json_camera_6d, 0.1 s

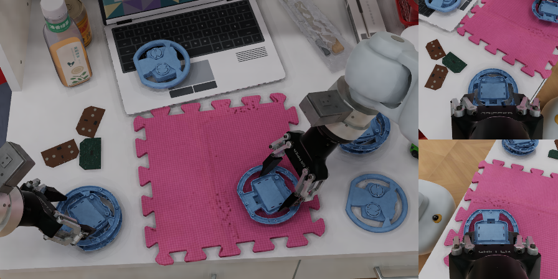R 102 87 1070, -46 60 65, -42 -79 44, 63. L -208 118 1034, 38 16 91, 67 63 -39, 76. Camera 1007, 0 -49 -87
{"right": {"position": [0.102, 0.087, 1.070], "rotation": [-0.783, 0.077, -0.617, -0.423, -0.793, 0.438], "gripper": 0.063}, "left": {"position": [-0.208, 0.118, 1.034], "rotation": [0.633, -0.763, -0.131, 0.673, 0.627, -0.392], "gripper": 0.076}}

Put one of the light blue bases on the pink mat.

{"right": {"position": [0.102, 0.090, 1.073], "rotation": [-0.785, 0.075, -0.615, -0.421, -0.793, 0.441], "gripper": 0.055}, "left": {"position": [-0.202, 0.119, 1.046], "rotation": [0.631, -0.766, -0.126, 0.676, 0.622, -0.395], "gripper": 0.075}}
